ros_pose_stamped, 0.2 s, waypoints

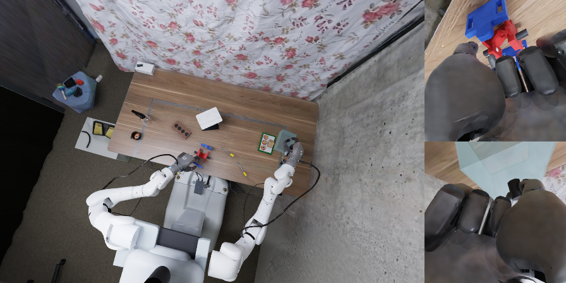R 654 -486 187, 56 32 -76, -52 85 -3, 16, tips -25 -157 232, -23 -181 231, 0 -139 141, 17 -145 132, 34 -150 121. L 372 41 116, -4 -30 -95, 100 -6 -3, 25, tips -40 151 233, -40 186 233, -8 139 139, 10 147 132, 30 150 125. Camera 310 -83 1305, 19 5 -98, 25 -97 0
right_pose: {position: {x: 0.6543, y: -0.4862, z: 0.1874}, orientation: {x: -0.260, y: 0.903, z: 0.079, w: 0.334}}
right_gripper: {position: 0.0157}
right_thumb: {thumb_x: -0.0246, thumb_y: -0.1571, thumb_z: 0.2318}
right_index: {index_x: -0.0230, index_y: -0.1806, index_z: 0.2312}
right_middle: {middle_x: -0.0003, middle_y: -0.1389, middle_z: 0.1414}
right_ring: {ring_x: 0.0174, ring_y: -0.1446, ring_z: 0.1316}
right_little: {little_x: 0.0340, little_y: -0.1498, little_z: 0.1212}
left_pose: {position: {x: 0.3721, y: 0.0405, z: 0.1162}, orientation: {x: 0.719, y: 0.678, z: -0.120, w: 0.095}}
left_gripper: {position: 0.0248}
left_thumb: {thumb_x: -0.0403, thumb_y: 0.1510, thumb_z: 0.2333}
left_index: {index_x: -0.0402, index_y: 0.1861, index_z: 0.2330}
left_middle: {middle_x: -0.0084, middle_y: 0.1391, middle_z: 0.1393}
left_ring: {ring_x: 0.0099, ring_y: 0.1467, ring_z: 0.1325}
left_little: {little_x: 0.0301, little_y: 0.1497, little_z: 0.1249}

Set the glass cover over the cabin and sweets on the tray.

right_pose: {position: {x: 0.6516, y: -0.4353, z: 0.1874}, orientation: {x: -0.291, y: 0.894, z: 0.092, w: 0.328}}
right_gripper: {position: 0.0000}
left_pose: {position: {x: 0.3717, y: 0.0405, z: 0.1165}, orientation: {x: 0.719, y: 0.678, z: -0.120, w: 0.095}}
left_gripper: {position: 0.0239}
left_index: {index_x: -0.0402, index_y: 0.1862, index_z: 0.2330}
left_middle: {middle_x: -0.0084, middle_y: 0.1391, middle_z: 0.1394}
